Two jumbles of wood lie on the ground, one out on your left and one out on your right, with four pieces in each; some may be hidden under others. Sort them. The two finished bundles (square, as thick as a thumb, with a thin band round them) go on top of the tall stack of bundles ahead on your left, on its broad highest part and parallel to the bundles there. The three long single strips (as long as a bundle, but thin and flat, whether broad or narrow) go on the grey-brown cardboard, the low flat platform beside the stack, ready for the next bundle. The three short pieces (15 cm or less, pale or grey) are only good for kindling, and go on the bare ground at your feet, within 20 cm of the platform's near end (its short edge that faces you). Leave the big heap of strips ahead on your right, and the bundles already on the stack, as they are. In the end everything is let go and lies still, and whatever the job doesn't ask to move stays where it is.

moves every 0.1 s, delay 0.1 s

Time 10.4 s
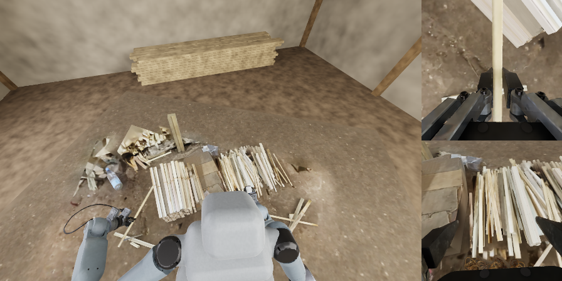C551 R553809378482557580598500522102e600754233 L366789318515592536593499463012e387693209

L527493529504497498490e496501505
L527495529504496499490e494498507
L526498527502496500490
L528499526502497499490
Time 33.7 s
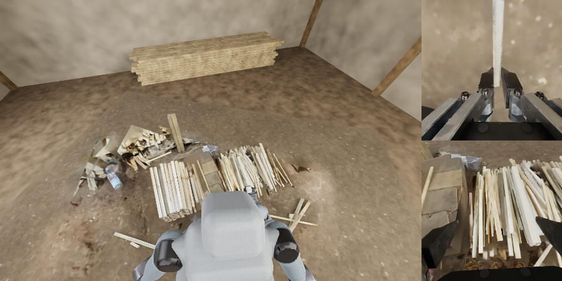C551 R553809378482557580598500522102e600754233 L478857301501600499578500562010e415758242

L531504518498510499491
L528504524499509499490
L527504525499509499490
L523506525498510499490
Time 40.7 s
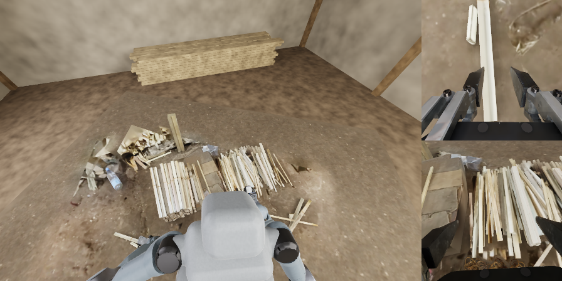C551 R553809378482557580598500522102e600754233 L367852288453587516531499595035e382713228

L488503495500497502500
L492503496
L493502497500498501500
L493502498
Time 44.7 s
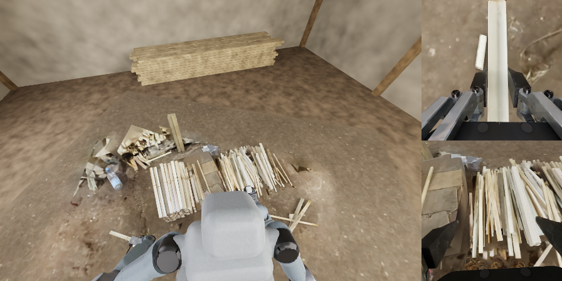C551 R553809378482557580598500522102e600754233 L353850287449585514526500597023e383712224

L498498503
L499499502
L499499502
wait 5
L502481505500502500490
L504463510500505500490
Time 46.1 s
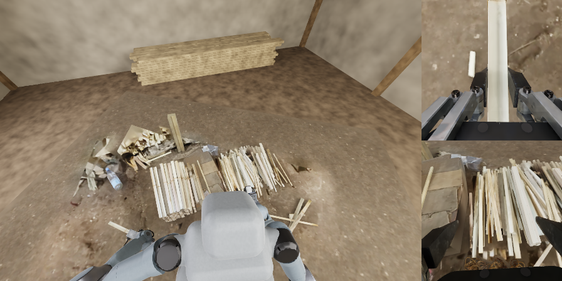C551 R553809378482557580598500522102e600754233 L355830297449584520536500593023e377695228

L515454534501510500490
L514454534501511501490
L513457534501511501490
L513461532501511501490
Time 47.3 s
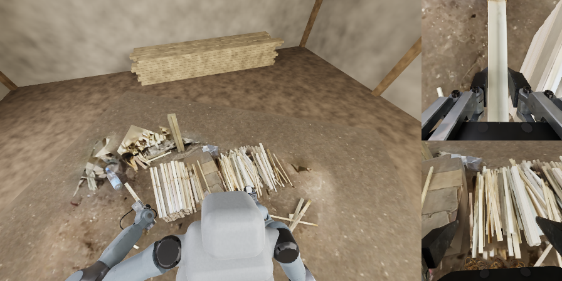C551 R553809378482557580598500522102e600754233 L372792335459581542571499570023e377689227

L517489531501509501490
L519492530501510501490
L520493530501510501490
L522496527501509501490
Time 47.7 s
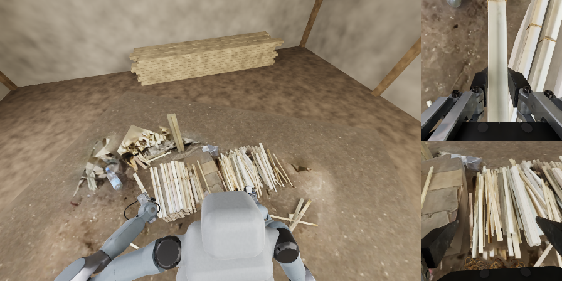C551 R553809378482557580598500522102e600754233 L380788347464580548580499560023e373688237

L525499525501509501490
L526501523501509500490
L528503519501508500490
L530505515501507501490
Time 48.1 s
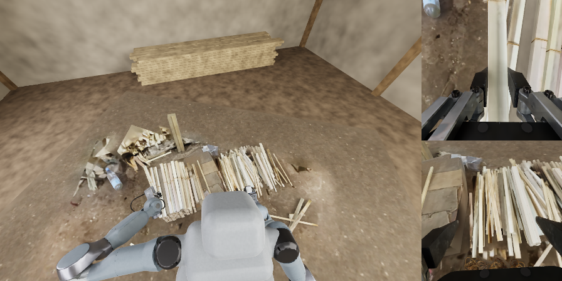C551 R553809378482557580598500522102e600754233 L392787359470578555587499549023e370686250

L532508512500508501490
L530511507499508500490
L524512503500506500490
L520512501500505500490
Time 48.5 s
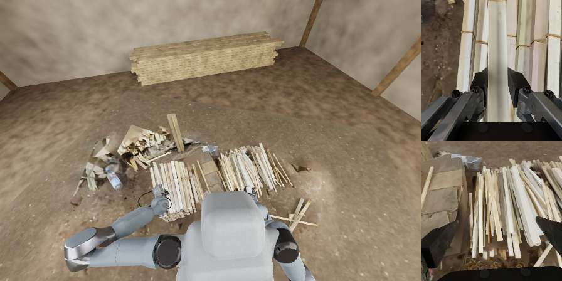C551 R553809378482557580598500522102e600754233 L403789363475577559591499540023e369684262

L513509499499503500490
L505510498
L501513498
L500514497499501500490
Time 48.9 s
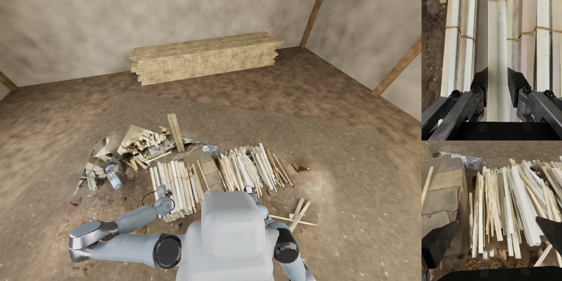C551 R553809378482557580598500522102e600754233 L407793364477577559592499538023e370683268

L500512498
L499511498
L500510498500501501490
L499510497
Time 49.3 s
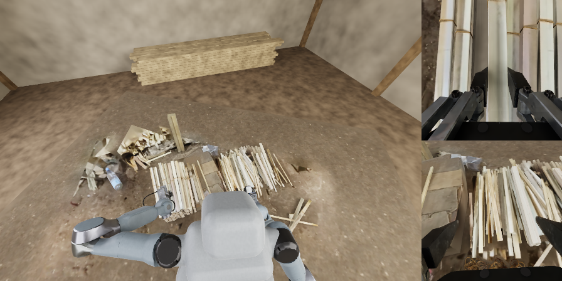C551 R553809378482557580598500522102e600754233 L407796364477577560593499537023e370683271

L500510497
L500507498499501500515
L500504498499501500515
L498503498499500500513
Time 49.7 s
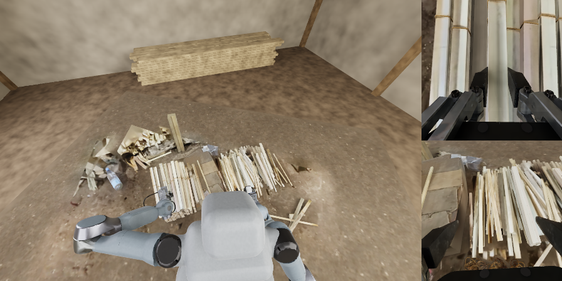C551 R553809378482557580598500522102e600754233 L408798364477577560593499536028e370683273

L498503498
L499502498
L499502498
L499502498
L499502498
L499501498
hold
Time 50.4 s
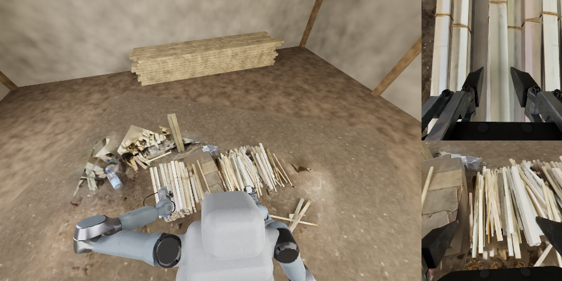C551 R553809378482557580598500522102e600754233 L407799363477577559593499536036e370683273

Le500497503
Le500497504
L501499502
L501499502
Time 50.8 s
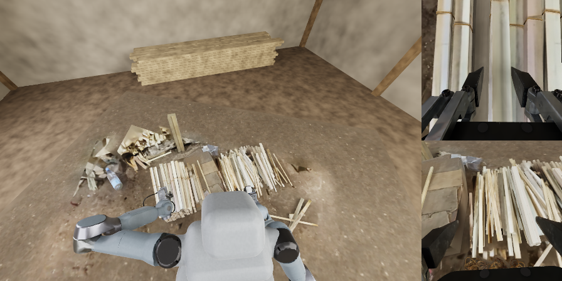C551 R553809378482557580598500522102e600754233 L407799363477577559593500536036e370683274

hold
hold
hold
hold
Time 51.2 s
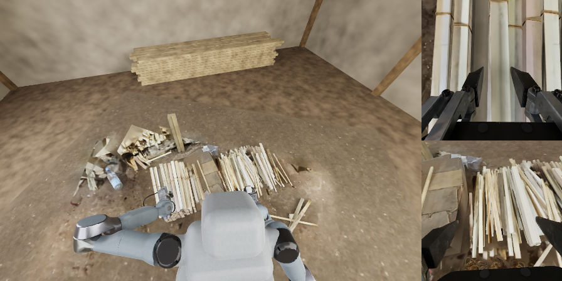C551 R553809378482557580598500522102e600754233 L407799363477577559593500536036e370683274

hold
L499483499
L497467498499498499500
L485471494499495498500
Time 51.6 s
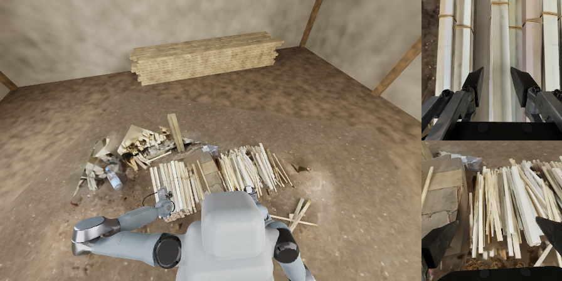C551 R553809378482557580598500522102e600754233 L406794362477579557593500537036e370683267

L475483490499493498500
L469493483497492499500
L471495481498492499500
L472497479498492498500
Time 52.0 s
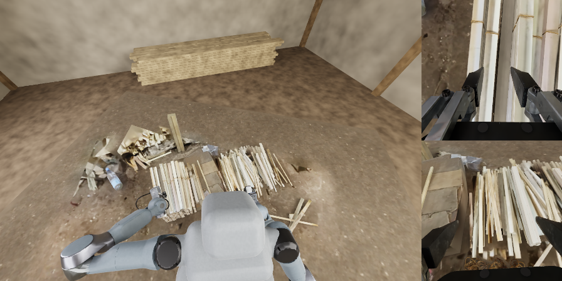C551 R553809378482557580598500522102e600754233 L397790357474581553589500545036e370686252

L473499476497493498500
L475500475498493498500
L476502473498492498500
L478504471497492498500
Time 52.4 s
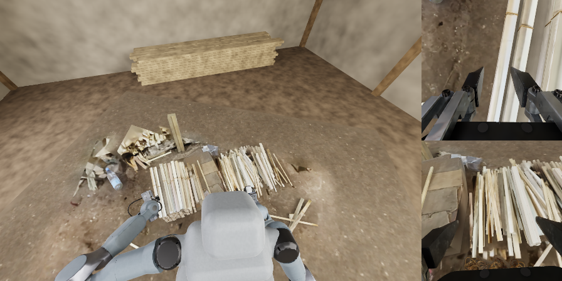C551 R553809378482557580598500522102e600754233 L386790347471583547584499554036e373690236

L479507470497492498500
L479510468497492498500
L480512468496492498500e514508474
L481515470496492498500e513508478
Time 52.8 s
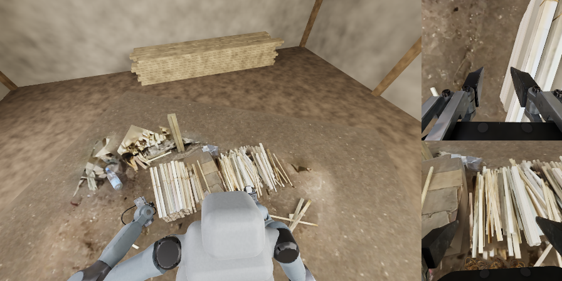C551 R553809378482557580598500522102e600754233 L378793335469586540578499563036e378692225

L482517472497492498500
L482518471497492497500
L483521471497492497500
L483523471497493497500
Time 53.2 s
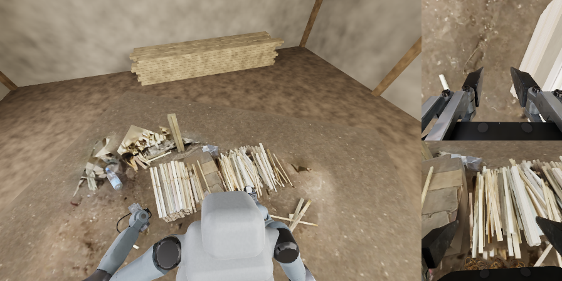C551 R553809378482557580598500522102e600754233 L370800324468589533570499572036e382694218

L484524471497493497500
L483525471497492498500
L484525472497492498500
L485525472497493497500
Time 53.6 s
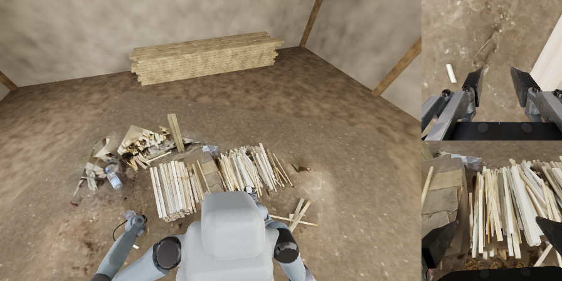C551 R553809378482557580598500522102e600754233 L364809315468591527563499577036e383695215

L484525474497493497500
L484526474497493497500
L485526475498493498500e504509496
L485526475498493498500e505510496
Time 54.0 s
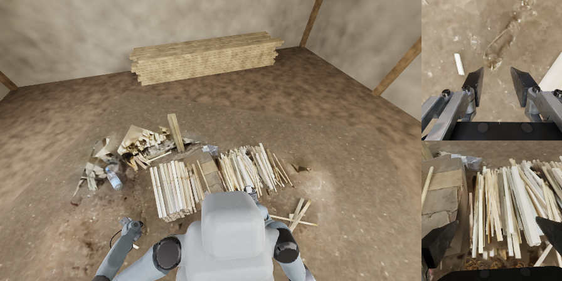C551 R553809378482557580598500522102e600754233 L359819305470593521556499583036e384696215

L486527474498493497500
L485526475498493497500
L485526474498493498500
L485527475498494498500
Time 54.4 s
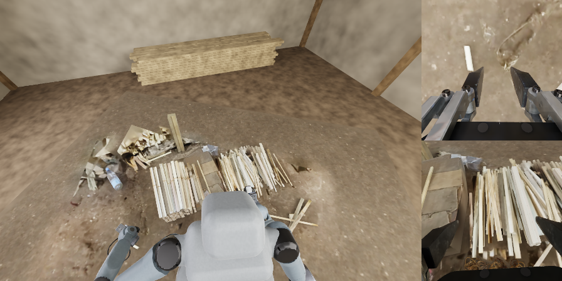C551 R553809378482557580598500522102e600754233 L352830295472595516547499588036e385699215

L487527475498494498500
L486528476499495498500
L488527480499495498500
L490524481498495498500
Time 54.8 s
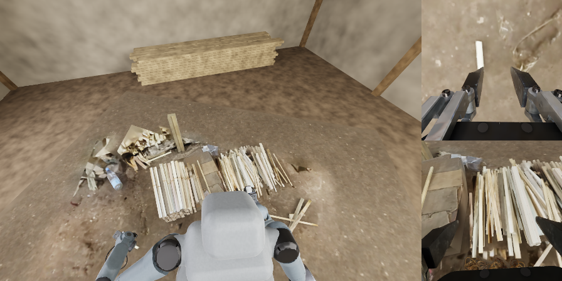C551 R553809378482557580598500522102e600754233 L348840288474596513542499591036e385703216

L493519487499497498500
L495511491e504510498
L497510493499498499500e505511498
L498511496
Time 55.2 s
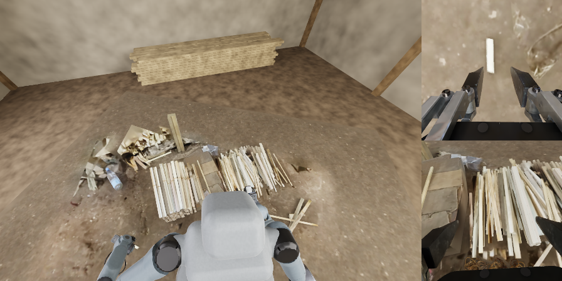C551 R553809378482557580598500522102e600754233 L345846283475596511538499592036e385707217

L497511497
L499510496500498499500
L499508497
L499508497
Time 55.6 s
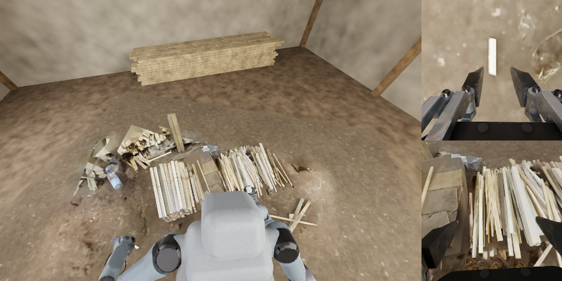C551 R553809378482557580598500522102e600754233 L344850283476596510536499593036e386710217

L499508497
L500509496499499499500
L501505498
L501502498
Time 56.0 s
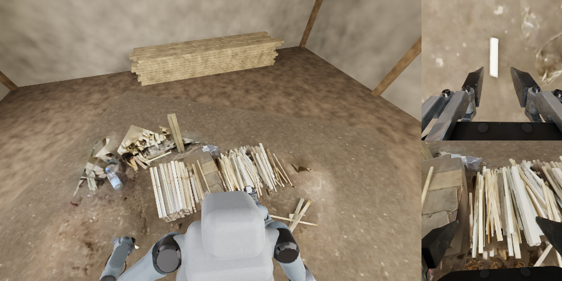C551 R553809378482557580598500522102e600754233 L343852282476597510535499594036e386712218

L501501498
L501501498
L501501498
L501501498
L501501498
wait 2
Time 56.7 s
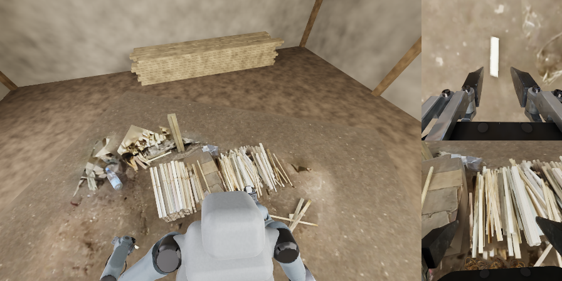C551 R553809378482557580598500522102e600754233 L343853282476597510535499594036e387713219

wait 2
L496514500500501500500
L492529501500502500500
L491532500500502500500
L493526500
L494522501
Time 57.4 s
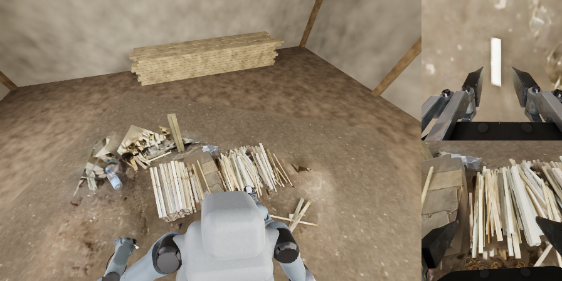C551 R553809378482557580598500522102e600754233 L341862282477597510538499593036e388720222

L497517501
L498512501
L499505501500500500463
L499501501500500500463
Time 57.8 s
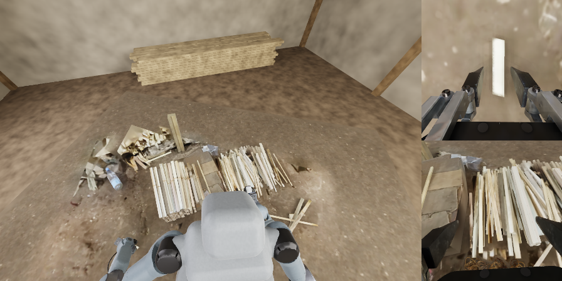C551 R553809378482557580598500522102e600754233 L340869282477597510538499593031e389725225

L499500501500500500474
L499500501500500501486
L499499501500500501486
L500500501500500500486
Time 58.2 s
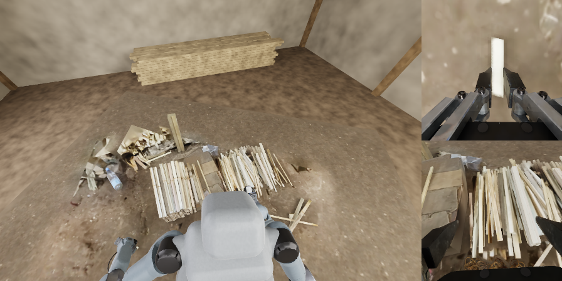C551 R553809378482557580598500522102e600754233 L340869282476597510537500593015e389725225

L500492500
L500485500
L498474501
L498468501
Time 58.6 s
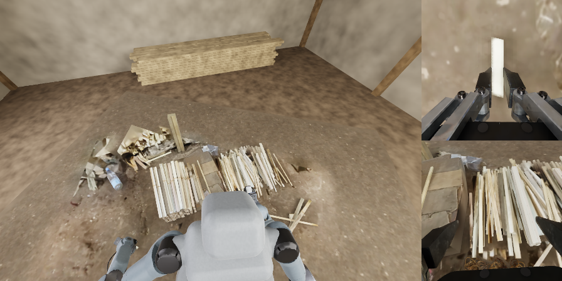C551 R553809378482557580598500522102e600754233 L340865282477597510537500593015e388722224

L498461501
L500459501e497470483
L500474502e501484488
L500491502
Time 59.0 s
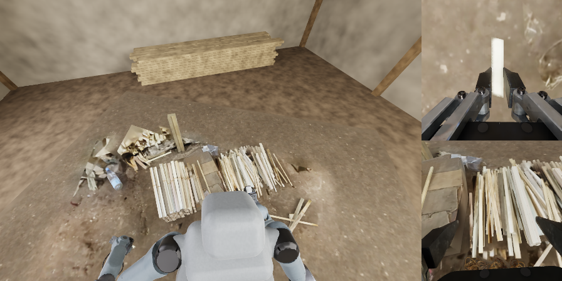C551 R553809378482557580598500522102e600754233 L340851282476597510537500593015e386712220

hold
hold
hold
hold
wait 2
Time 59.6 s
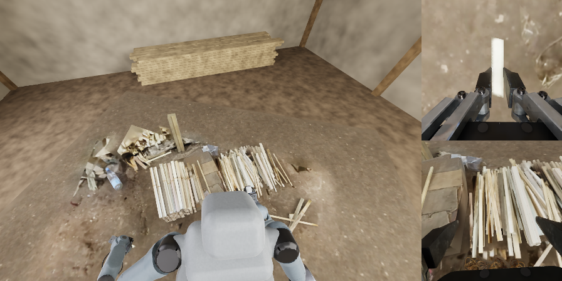C551 R553809378482557580598500522102e600754233 L340850282476597510537500593015e386711218

hold
L515499502500502500490
L530499504500505500490
L539500506501506499490
L539500505501505499490
L539501504500504500490
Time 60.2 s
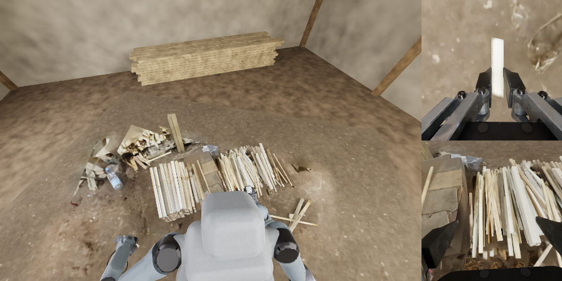C551 R553809378482557580598500522102e600754233 L352850284477596512543499590015e387710216

L539501505500504500490
L540500506500504499490
L540500505500504499490
L540500505500504499490e509508492
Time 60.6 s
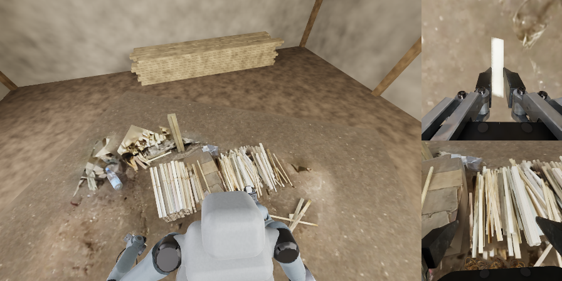C551 R553809378482557580598500522102e600754233 L364850285477596513547500588015e389710213

L540501505500504499490e510509492
L540500508501504499490
L539499509501504499490
L540500508500504499490
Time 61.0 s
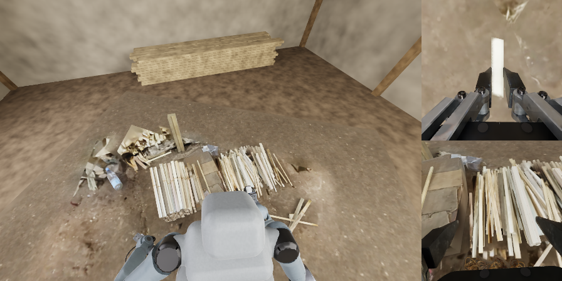C551 R553809378482557580598500522102e600754233 L381850286478597514553500585015e392713211

L540500509501504499490
L539500510501504499490
L538500509500505499490
L539499512501505499490
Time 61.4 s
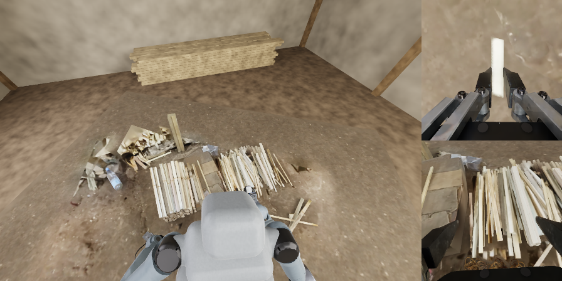C551 R553809378482557580598500522102e600754233 L395850288479597515558501582015e395717210

L538499512501504499490e511517499
L539500513500504499490e512520500
L539500515501505499490
L537499516501505499490
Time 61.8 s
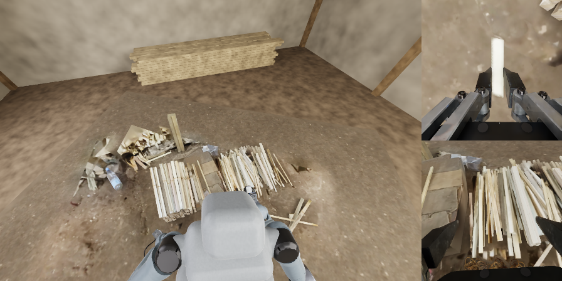C551 R553809378482557580598500522102e600754233 L407850291479597516562500578015e398723211

L537499515500504499490
L537499519501505499490
L536500519501505499490
L535500519501505499490
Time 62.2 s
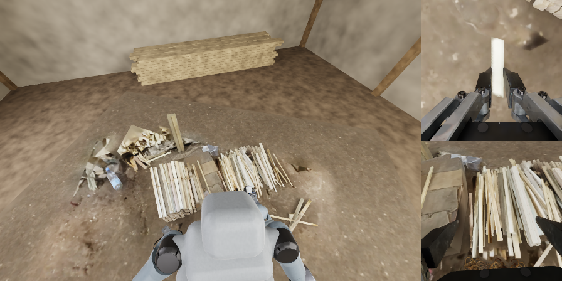C551 R553809378482557580598500522102e600754233 L421850296481597517567500574015e401731213

L536499520501505499490
L535499520500504500490
L535499520500504499490
L535500521501505499490
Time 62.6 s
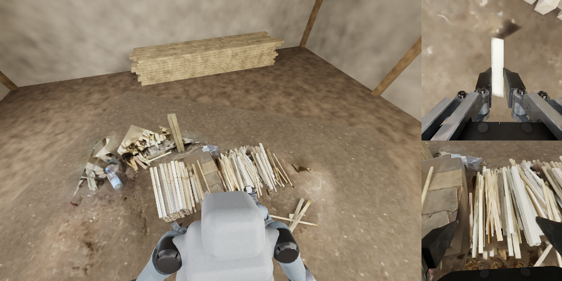C551 R553809378482557580598500522102e600754233 L435850302482597518571500570015e407740217

L533500519501505500490e520523511
L535500517500505499490e522523511
L535500517500505499490
L533500518500505500490
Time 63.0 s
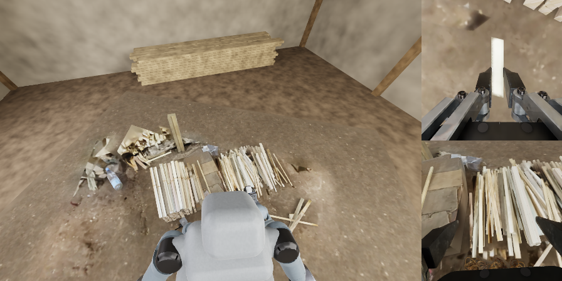C551 R553809378482557580598500522102e600754233 L448849309484597520576500565015e415749221

L535501516500505500490
L536501515501505500490
L536501513500505499490e526516509
L535501512500505499490e528516508
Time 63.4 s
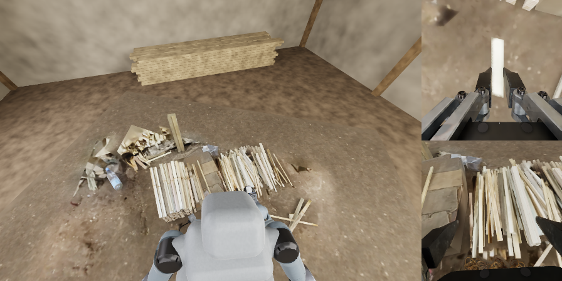C551 R553809378482557580598500522102e600754233 L462850314485597521580500559015e423756227

L535501512500505500490
L535501511500505500490
L536501513500505500490
L535502514500506500490
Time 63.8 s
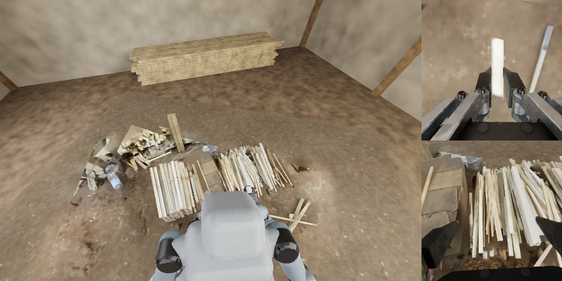C551 R553809378482557580598500522102e600754233 L477850319486597522585500553015e433762231

Re500500500 L522502510500504500490e506507515
L519502509500503500490
L523504515501504500490
L531505522501506500490
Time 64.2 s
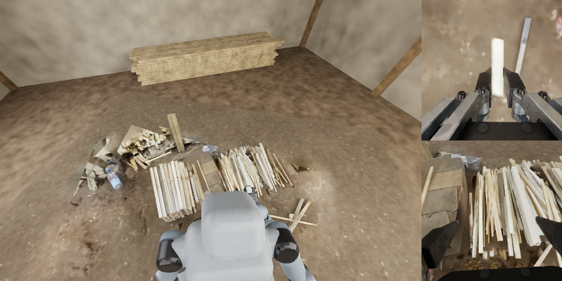C551 R553809378482557580598500522102e600754233 L486851322488597522587500549015e438765237

L528506523500506500490
L523511526500506500490
L519515527500505500490e505507536
L516515525500505501490e501506537
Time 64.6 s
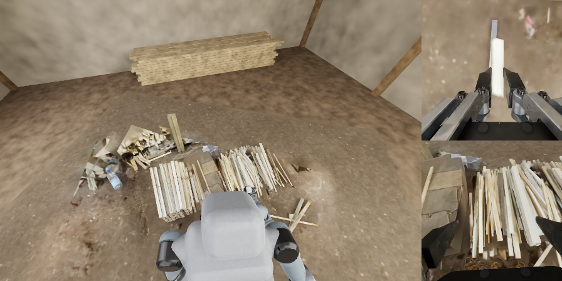C551 R553809378482557580598500522102e600754233 L497854331490597523591499542015e445769246

L509509518501504501490
L505512509
L502516504
L501516504500501500490e493500515
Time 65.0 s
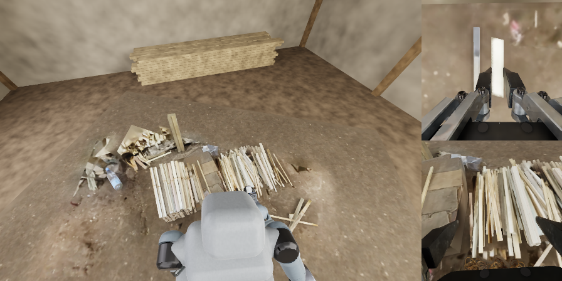C551 R553809378482557580598500522102e600754233 L501860336491597524592499539015e445770255

L501513504e490500517
L498510505501502501490
L499509503
L499508502
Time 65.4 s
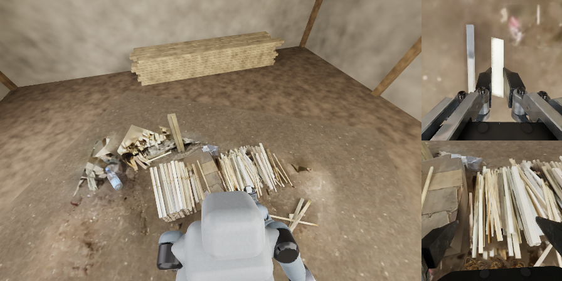C551 R553809378482557580598500522102e600754233 L502864337491597524593499538015e444770259

L499508503e494499512
L500507503500501500490e493499515
L498506504
L498503503500501501516
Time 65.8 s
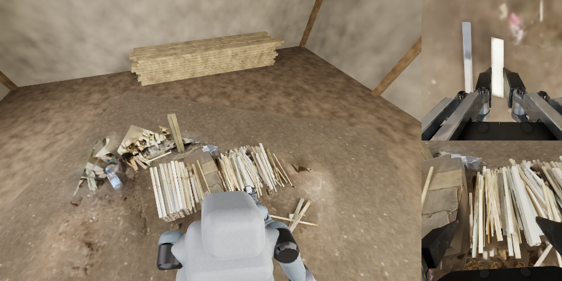C551 R553809378482557580598500522102e600754233 L502867338492597524593499537015e443770262

L499501502500500501516
L500500502500500500513
hold
hold
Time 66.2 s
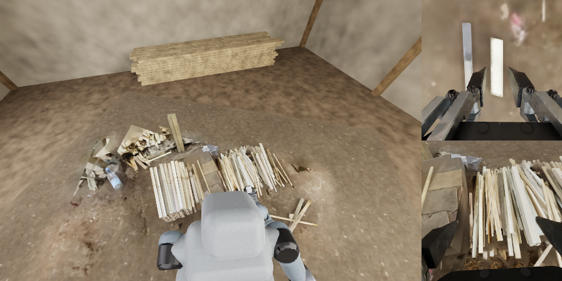C551 R553809378482557580598500522102e600754233 L502868338491597524593500537029e443770263

hold
hold
hold
hold
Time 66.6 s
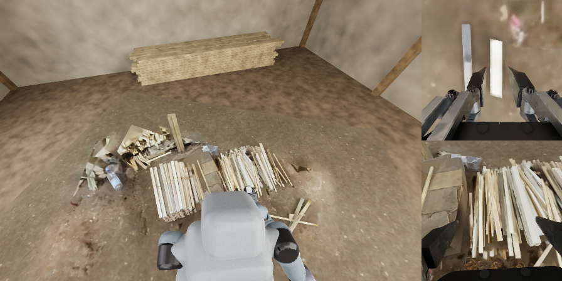C551 R553809378482557580598500522102e600754233 L502868338491597524593499537029e442770263

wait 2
R512503496499502500460 L500485499
R523506492498503500460 L500470499
R521506492499502499460 L502472500
R520505493499503499474 L500475492
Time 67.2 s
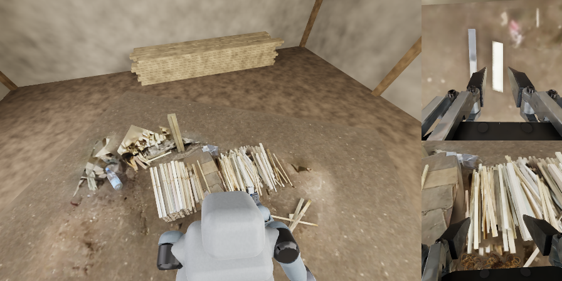C551 R558810376484558580598500519068e601752231 L501861338491597524593500536029e441770262

R522506491498504500486 L495473482
R523506492498504500494e512489495 L496473480e485496487
R526507491498504499500e514488495 L491477480e481495485
R531508489497505498500 L485481477
